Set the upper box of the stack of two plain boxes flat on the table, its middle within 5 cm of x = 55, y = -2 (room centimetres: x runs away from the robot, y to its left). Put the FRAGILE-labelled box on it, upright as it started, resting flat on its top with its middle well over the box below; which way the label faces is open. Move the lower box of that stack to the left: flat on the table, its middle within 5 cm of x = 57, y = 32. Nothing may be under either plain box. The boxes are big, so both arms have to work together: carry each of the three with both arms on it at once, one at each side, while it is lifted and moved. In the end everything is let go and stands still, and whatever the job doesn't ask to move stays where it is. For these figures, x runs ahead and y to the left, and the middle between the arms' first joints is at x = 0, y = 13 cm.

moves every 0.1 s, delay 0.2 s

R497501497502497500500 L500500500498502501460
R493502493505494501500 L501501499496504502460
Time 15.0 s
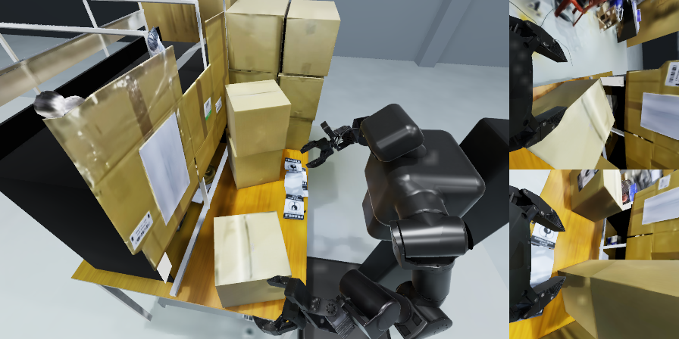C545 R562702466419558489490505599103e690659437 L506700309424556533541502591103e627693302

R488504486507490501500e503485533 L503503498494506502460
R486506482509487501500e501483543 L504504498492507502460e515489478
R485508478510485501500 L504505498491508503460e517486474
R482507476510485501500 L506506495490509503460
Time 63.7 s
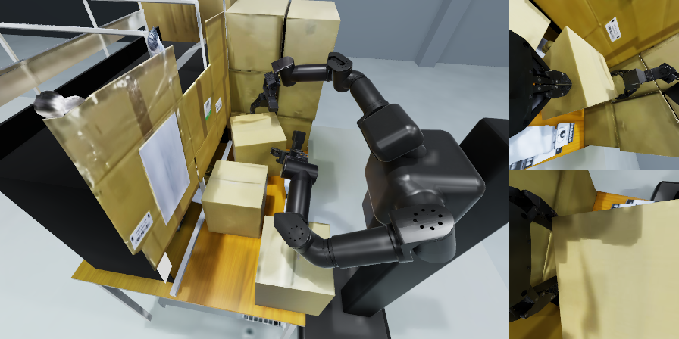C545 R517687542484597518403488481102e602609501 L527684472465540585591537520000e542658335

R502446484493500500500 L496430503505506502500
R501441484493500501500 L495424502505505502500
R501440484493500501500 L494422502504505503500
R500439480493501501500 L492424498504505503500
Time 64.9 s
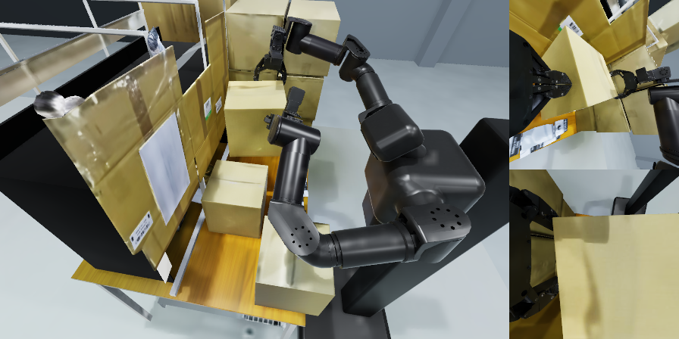C545 R521638520487599495401487502103e607596499 L519632453481543588593536502000e531627320

R492496456494497500500 L493492474499501501500
R489496450494496501500 L490491468499501501500
R492496463496496501500 L494492480
R493495462495496501500 L494493480500500502500
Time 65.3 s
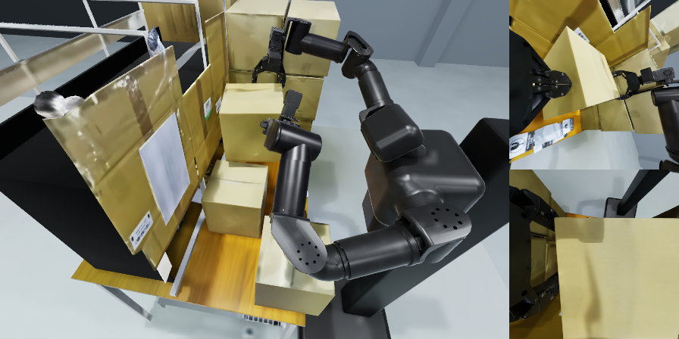C545 R518637508487599490401487503103e608593498 L516631442481546587593536500000e531626311

R492496455493497501500e499488494 L493493474500500502500
R490495450493496501500e497486493 L491492468499500501500
R495495464496496500500 L497492481
R495497463495496500500 L496492481500501502500e504502486
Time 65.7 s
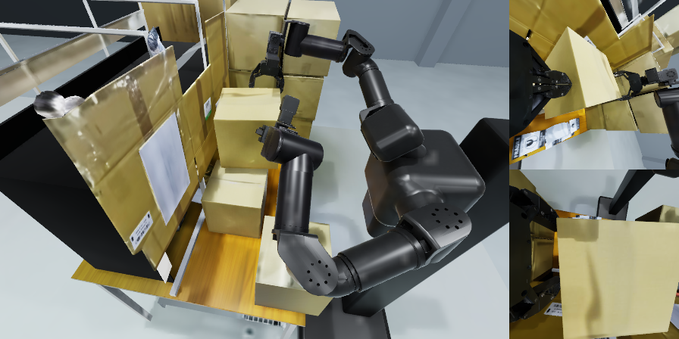C545 R515637496486598483401486504103e608591497 L512632430481549585593537500000e533625301

R493497456492497500500 L494493475499501502500e506502481
R492497450492497501500 L492494469499500501500
R495497463495496501500 L496495481
R496496463494496500500 L497493481499501501500
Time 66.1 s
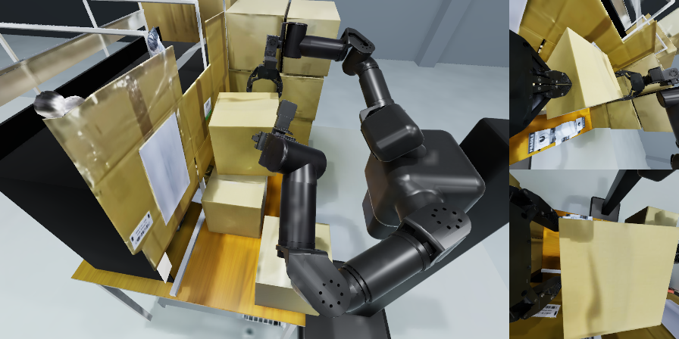C545 R513637485486596475401487506103e607589496 L508631419480552583593537499000e536624293

R494496456491497500500 L496493475498502501500
R493497451491497501500 L493492470498501502500
R496497464494496501500 L497494482e507501487
R497497464493496501500 L498495483499501501500e506502489
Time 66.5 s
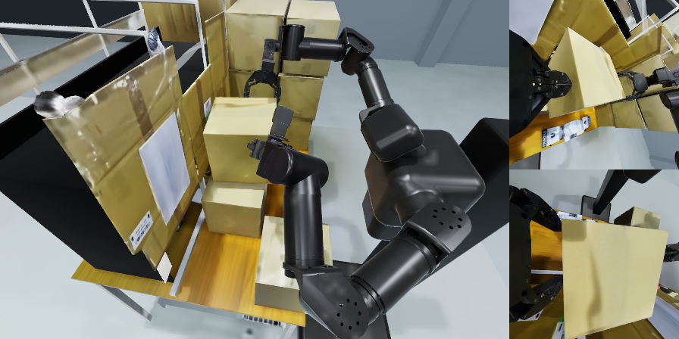C545 R510637472485593466401486507104e605589495 L505631407480555581593537498000e540623284

R495497457491497501500 L496496476498501500500
R494497451490497501500e492495494 L494496470498501501500
R497496464494496500500 L497494483
R498498465493496500500 L499496483498502501500
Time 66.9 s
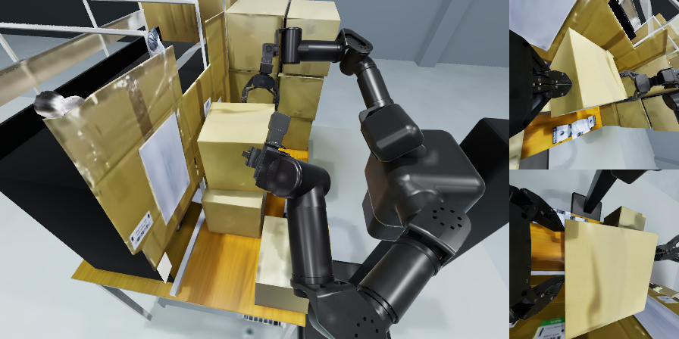C545 R507637461484589456401486508104e603588495 L501630396479558579593537497000e543622278

R496497457490497501500 L497496477497502501500
R495497452489497501500 L494494472497501502500
R498496464493497501500 L498495483
R498497464493497501500 L498495483499502501500e507502492
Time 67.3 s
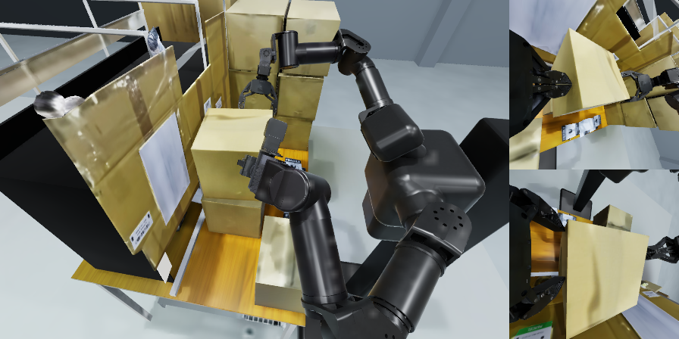C545 R505637449483583447401486510104e601588494 L498630386479562576593537495000e548621271

R497495457491497501500 L496496477498502501500e509502490
R496496452490497501500 L495497472498501501500
R499496465493496501500 L499498484
R499497465494496501500 L499498484498502500500
